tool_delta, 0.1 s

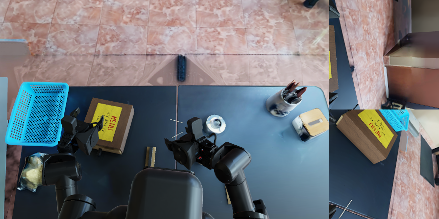R 47 1042 345, -58 57 59, 80 27 53, 105. L -308 1029 443, 30 28 91, 95 0 -31, 105. Camera 1257, 1 92 40, 100 -1 0

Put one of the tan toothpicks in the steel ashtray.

R471441524509485494500
